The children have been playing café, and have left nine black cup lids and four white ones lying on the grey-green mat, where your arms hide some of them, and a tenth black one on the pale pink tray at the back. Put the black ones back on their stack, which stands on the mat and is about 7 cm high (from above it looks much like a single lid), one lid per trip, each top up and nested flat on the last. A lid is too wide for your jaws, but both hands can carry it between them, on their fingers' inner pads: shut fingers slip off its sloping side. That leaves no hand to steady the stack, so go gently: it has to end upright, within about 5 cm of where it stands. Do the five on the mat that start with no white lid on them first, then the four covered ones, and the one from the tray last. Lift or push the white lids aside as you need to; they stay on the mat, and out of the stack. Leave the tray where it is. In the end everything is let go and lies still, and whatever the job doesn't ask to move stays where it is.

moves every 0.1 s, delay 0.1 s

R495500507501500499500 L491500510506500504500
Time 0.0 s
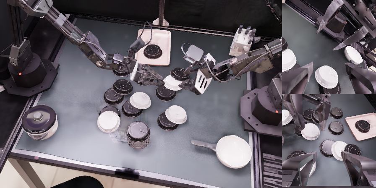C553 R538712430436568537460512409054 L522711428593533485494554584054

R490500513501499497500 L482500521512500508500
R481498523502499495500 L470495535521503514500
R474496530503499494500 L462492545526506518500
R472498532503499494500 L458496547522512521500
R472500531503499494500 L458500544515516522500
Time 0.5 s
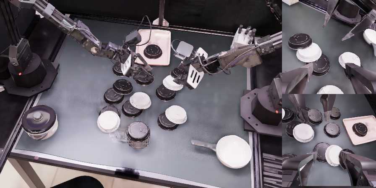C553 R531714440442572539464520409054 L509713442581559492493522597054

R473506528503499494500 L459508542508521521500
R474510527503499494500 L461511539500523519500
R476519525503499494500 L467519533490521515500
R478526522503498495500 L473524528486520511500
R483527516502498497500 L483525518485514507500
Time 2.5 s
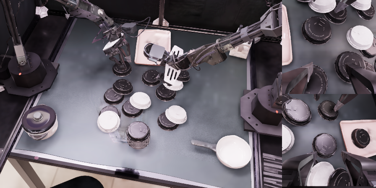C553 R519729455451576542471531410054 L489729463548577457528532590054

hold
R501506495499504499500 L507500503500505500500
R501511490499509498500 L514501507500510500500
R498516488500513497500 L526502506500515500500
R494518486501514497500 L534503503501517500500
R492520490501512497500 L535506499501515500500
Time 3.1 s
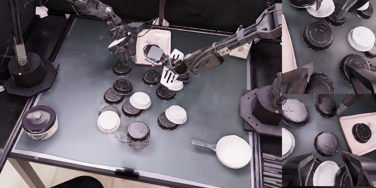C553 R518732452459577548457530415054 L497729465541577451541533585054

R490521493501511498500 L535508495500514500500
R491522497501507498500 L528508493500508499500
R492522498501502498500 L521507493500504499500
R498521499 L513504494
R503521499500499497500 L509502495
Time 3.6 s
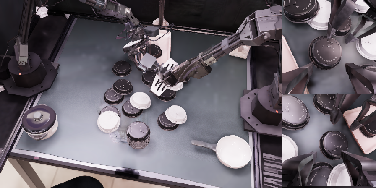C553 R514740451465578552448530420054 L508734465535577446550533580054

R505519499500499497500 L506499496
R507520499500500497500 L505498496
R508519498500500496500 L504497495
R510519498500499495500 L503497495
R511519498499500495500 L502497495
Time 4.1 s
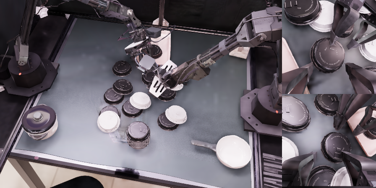C553 R513740451462576553448530420053 L509735465535577446550533580054

R511519497499500495500 L502497496
R512519498499500494500 L502496496
R512519498499500494500 L501496497
R511519497499500494500 L501497498
R512519498499500494500 L501497500
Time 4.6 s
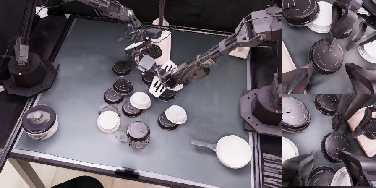C553 R513740451462576553448530420053 L509735464535576446551533580054

R512519497499500494500 L501497500
R511519497499499494500 L500497500
R511519497499499494500 L500497500
R511519497499500495500 L500497500
R511518497499500495500
R511518498499500495500
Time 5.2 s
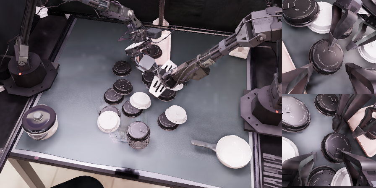C553 R513740451462576553448530420053 L509734464535576446551533580054

R511518498499500494500
R511518497499499494500
R512519497499500495500
R511518497499500495500
R511518497499499495500
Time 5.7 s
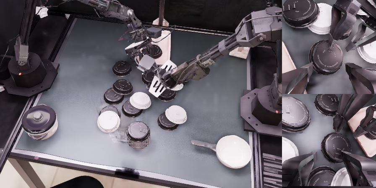C553 R513740451462576553448530420053 L509734464536576446551532580054

R507506496500500497500 L501506500
R503493496501500498500 L502511500
R505497499 L501517498500500502500
R504501502500500498500 L500522498
R505506504 L496524496499500503500
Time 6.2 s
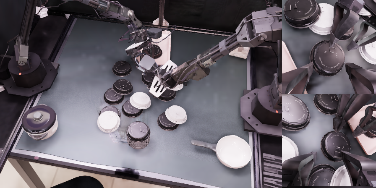C553 R514740451464577553448531420053 L510736463536577447551532580054

R507509505500501498500 L493524496499500503500
R508508508501500497500 L494516494
R508508511501500497500 L497507493499501501500
R511505517501502497500 L497504484499503501500
R514502521501504497500 L495504476498504502500
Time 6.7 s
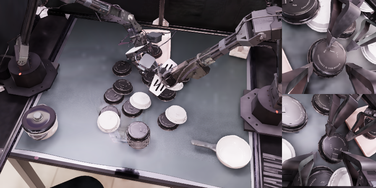C553 R514740454464577553447530421053 L510738461536577447550532580054

R512503516501503497500 L495503480499504501500
R512503515501503497500 L495503482499504502500
R512503515501504498500 L496503482499504502500
R512503515501504498500 L496503483499504501500
R512504515501504498500 L496503483499504501500
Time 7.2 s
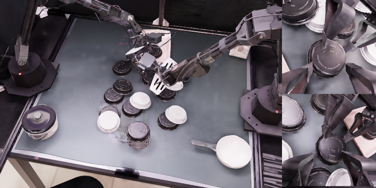C553 R514740454464577553448531420054 L510738461536577447550532580054

R512504515501504498500 L496504482499504502500
R512503516501504498500 L496503484499504501500
R512503516502504497500 L496504484499504501500
R513503516502504497500 L496503485499504501500
R509497517502504498500 L499498486499504500500
R506491517502504499500 L502493487499504500500
R505484514502504500500 L500488485499504500500
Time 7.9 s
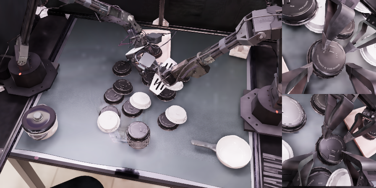C553 R514740454464577552449530420054 L510738461536576447550532580055

R505478513502504500500 L499483485499504500500
R505471506502503500500 L496475479499504501500
R504466500501503499500 L494471473499504501500
R502469496501503499500 L494474469500504501500
R503475497501504500500 L494480469500503501500
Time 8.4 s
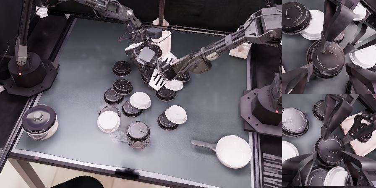C553 R512729450463577553449530420054 L509727457536576447550532580055

R504486503501503499500 L494491476499503501500
R506493509502503499500 L495498482499504501500
R507497514502504499500 L497502487499503501500
R507497514502503499500 L496503487499503502500
R507497514502503499500 L496503487499503502500
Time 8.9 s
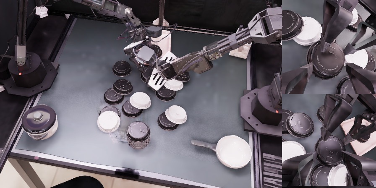C553 R512726448463577552449530420054 L509724454536576447551532580055

R507497514502503499500 L496503487499503501500
R507497514502503499500 L497503487499503501500
R507497514502503499500 L497503487499503501500
R506492507502502498500 L495496479499502502500
R506487500502501498500 L494489472
R501480486502500498500 L491484457499500501500
R497477476502499499500 L489482447500499501500
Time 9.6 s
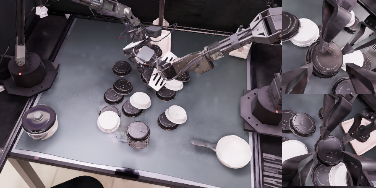C553 R512723444463577552450531419054 L508720449537576447548533581055

R495481465502497498500 L487484439500497501500
R491487450501493498500 L488486446501494499500
R488490441501491499500 L490490454501491499500
R487491442500491500500 L491493454501490499500
R487495443500492499500 L492496452502490499500
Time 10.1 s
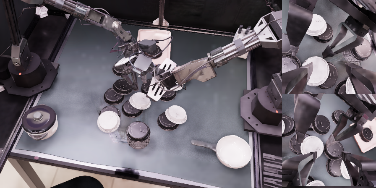C553 R508716425460577550456532416054 L501713420539576449542534584055

R488499443501492499500 L493499452502491499500
R488503443501492499500 L495503450502492498500
R488506442501492499500 L498506450502492498500
R488511448501494499500 L498511455502494498500
R489513453502496500500 L499516459502496498500
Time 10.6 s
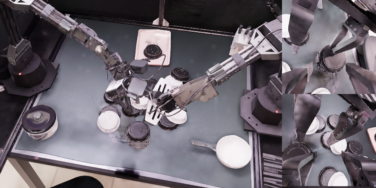C553 R503716400455577545466532412054 L496713394545576454532534589055

R492516467 L501523474502497499500
R495518478 L501528487503498500500
R497513491 L505522499502498500500
R498506497 L505516505
R499503499 L506512508
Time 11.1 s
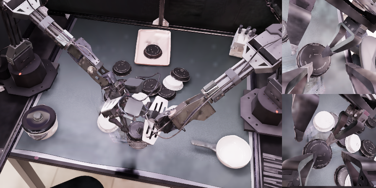C553 R501721391454577545467533411054 L494718385547576455531533589055

R499502499 L506511508
R499501498 L506511509
R500503499 L506511509
R500501498 L505509508
L505504506
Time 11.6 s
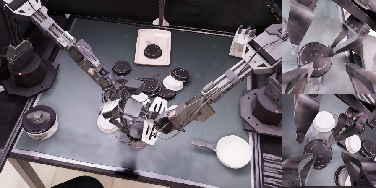C553 R500721391454576546468533411054 L495720386547577456530533590055

L503502504
L502501502
hold
hold
hold
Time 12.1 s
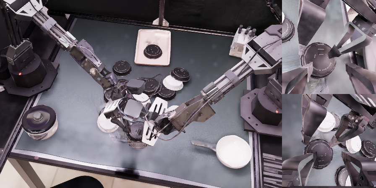C553 R500722391454576546468534411054 L496721387547577457529532590055

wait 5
R499496512499499500500 L495495512
R499493524 L491491524500498500500
R499488547499497500500 L483487547500496500500
R499484565499497501500 L477483562499496500500
R498487573499496501500 L474486571499494500500
R499491573499495501500 L472491573498493500500
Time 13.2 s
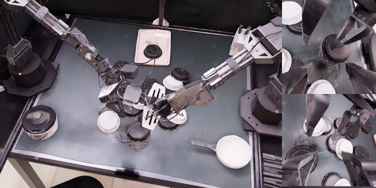C553 R499718409452576543473533410054 L489717407549577460526531591055

R500497571499495501500 L470498571498493500500
R500500570499495501500 L470502571498493501500
R500504570498494501500 L470507570498493502500
R501507569498494500500 L470510570498493502500
R501510569498495501500 L471514569498492501500
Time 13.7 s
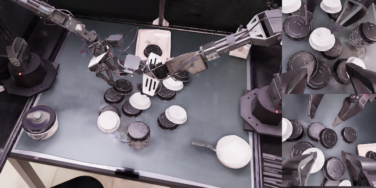C553 R497719440447576537483534407054 L478718440553577464519530593055

R501514568498495501500 L471517568497492501500
R499520561497495501500 L473520561497492501500
R498521556497496502500 L475522554497493502500
R497519543497498502500 L480523538497495502500
R497517532497499502500 L485522526496496502500
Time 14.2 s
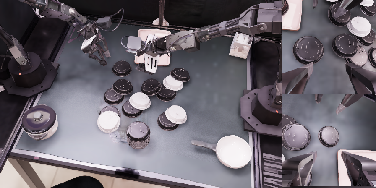C553 R497726467444577532492534406054 L467725469557577471509529595055

R497510516498500502500 L491515510496498502500
R499504508498501503500 L494509501496499502500
R499500503 L497505495497500502500
R500499502 L497504494
R501500502 L497504494
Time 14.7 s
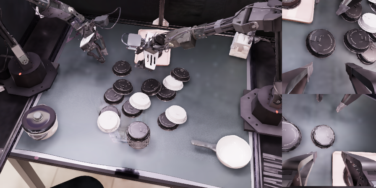C553 R496729470443576530492532406054 L466728472558576471508530595055

R501501502 L497504494
R502500503 L498503496
R502501502 L499502497
L499501498
hold
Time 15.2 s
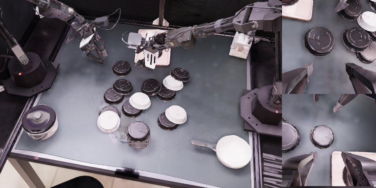C553 R496728471442576531491532406054 L465729471557577470507532594055

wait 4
R492507493500500499500 L512502504501501498500
R483513485 L524504507502501497500
R473519482 L533510512502501497500
R467519481502497500500 L534516514
R473519488 L527518511
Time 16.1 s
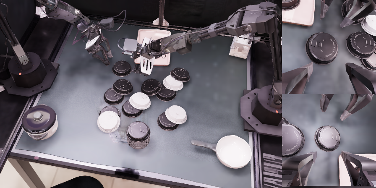C553 R491736466444577530491531405054 L473734474557576469508532594055

R480516494 L520517508
R489513502501500500500 L510514502501500500500
R496512505 L503511497500500501500
R497507509 L504503494
R498505512 L505498491501501498500
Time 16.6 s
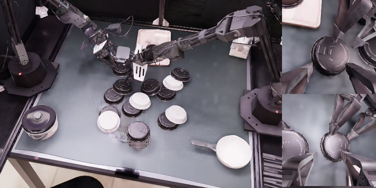C553 R485740466442576530492532406054 L477740474556576469507533594055

R501503518500502499500 L505495487501503498500
R505501525500505499500 L505493484500504498500
R505500522500504499500 L504493488500504498500
R506501521500504499500 L503494489501504498500
R506501521500504500500 L503494489501504498500
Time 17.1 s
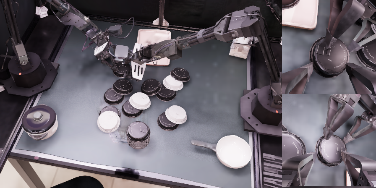C553 R484740467443576530493531405054 L478740472557576469507533594055

R506500520501504500500 L503494489501504498500
R507502520501504500500 L503494488500504498500
R507501520501503499500 L503494488500504498500
R506501520501503499500 L502494488500505498500
R507501520500504499500 L502494488500505498500
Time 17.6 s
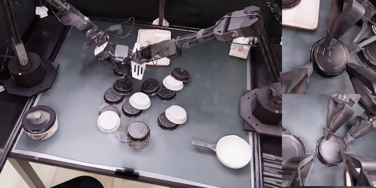C553 R484740467443576530492532405054 L478740473557576470506533594055

R507501520501504500500 L502494488500505498500
R502487520501504502500 L504491487501506498500
R497473519502504505500 L506487487502507497500
R500470517501504504500 L507480486502507497500
R502466513502503503500 L507474485501506498500
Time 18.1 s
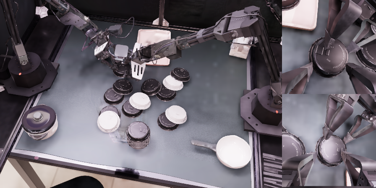C553 R484739467443576530491531405054 L478739472557577470507532594055

R503458506502502503500 L508464479501506497500
R504452499502502503500 L509458472501506497500
R505457495501503503500 L509462469502506497500
R506465495501503502500 L509469469502507497500
R505476503502503502500 L507479478502506497500
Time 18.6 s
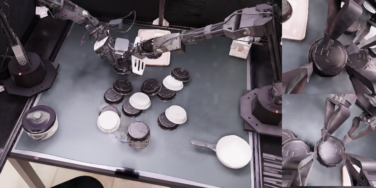C553 R485727461442576530491531405054 L480727466556577469507532594055

R505483511502503502500 L506487485501505497500
R504487515502503502500 L505490490501504497500
R504488515501503502500 L505491491501504497500
R503488515501503502500 L505491491501504497500
R503488515501503502500 L505491491501504497500
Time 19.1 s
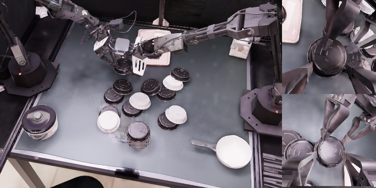C553 R486725460442576531490531405054 L480725464556576469509532594055

R503491514501503501500 L505493491500503498500
R503491514501502501500 L504494491500503498500
R502491514501502501500 L504494492500503498500
R502491515501503502500 L504494492501503498500
R502490515501503502500 L503494492501503498500
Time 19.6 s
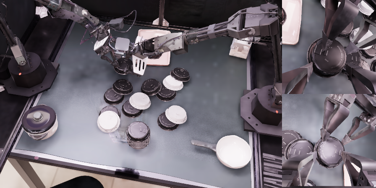C553 R486725460443576531491531405054 L480725464557576469509532594055

R502490515502502502500 L503494492501503498500
R502486508501503502500 L504489484500503499500
R502480502501503501500 L506484476499502500500
R506474487501504501500 L509478460500505499500
R509472475502505501500 L512474449500507498500
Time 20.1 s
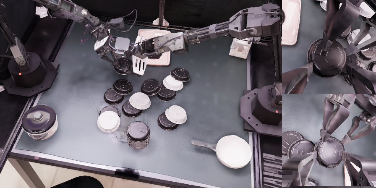C553 R486722456443576531489530405054 L481722460556577470506533594055

R511474465502506501500 L513476439501509498500
R512478460503507500500 L514480435501510499500
R513481459503507500500 L514482433501511498500
R514485458503507500500 L515483433501510497500
R512490457503507499500 L514487433501509498500
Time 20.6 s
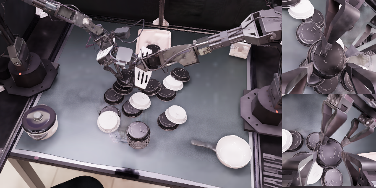C553 R490714432445576535481529406054 L487714436553577464515533593055

R509494456503508499500 L514488432501509498500
R510497456503508499500 L515490432501510497500
R509497455504508500500 L514493432501510497500
R509501454504507499500 L514496432500509497500
R508504449503506500500 L514498434500507497500
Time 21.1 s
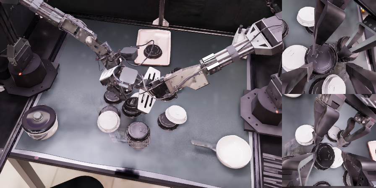C553 R496713411451576543469531410054 L491713406548577457527533590055

R507510440 L518501448500503496500
R507512441501500500500 L518504455501502496500
R506518459 L516507468500501496500
R506521474502500499500 L513509480500500496500
R503515486 L512504492499499497500
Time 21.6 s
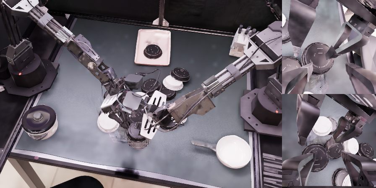C553 R499719392453576544466531411054 L495718386547577456532532589055

R501508492 L510498499499499497500
R501504494 L510494502499499497500
R500502494 L509494503500499497500
R500502494 L509493503500499497500
R500503494 L509492503500499497500
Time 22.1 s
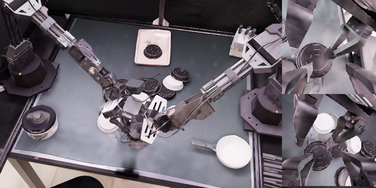C553 R500721392454576545466532412054 L495719385547576455532533589055

R500501494 L507495504
R499500496 L505497503
R499499498 L503498503
L503498502
L501499502
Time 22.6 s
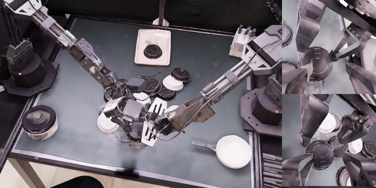C553 R500721390453576545467533411054 L497718386548575456532532589055

hold
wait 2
R511496499 L491498503
R522492498 L483497505
R539487496 L471494509
R550482495 L462492512
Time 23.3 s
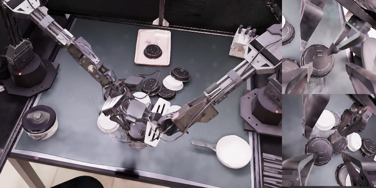C553 R506720389454576546467533412054 L493717388549575456530532590055

R553484495 L458493510
R552488496 L458495509
R543495499 L466499508
R534498500 L472501506
R520500502 L483503503
